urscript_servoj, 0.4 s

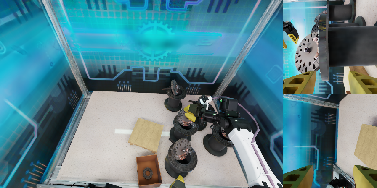R joints -4 80 77 -37 -63 41, 346 -177 335, 39 87 -30, 6 -35 -94, 46. L joints -101 124 57 65 -80 91, 83 -141 145, 93 -36 -1, 1 4 -100, 42. Camera -59 43 895, 68 3 -73, 5 -100 1
servoj([-0.0657, 1.4005, 1.3395, -0.6524, -1.0995, 0.7138]) # right
rq_move(129) # right
servoj([-1.7563, 2.1591, 0.9953, 1.1386, -1.3956, 1.5850]) # left
rq_move(140) # left

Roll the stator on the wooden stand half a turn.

rq_move(128) # right
servoj([-1.7590, 2.1312, 0.9956, 1.1156, -1.4110, 1.5682]) # left
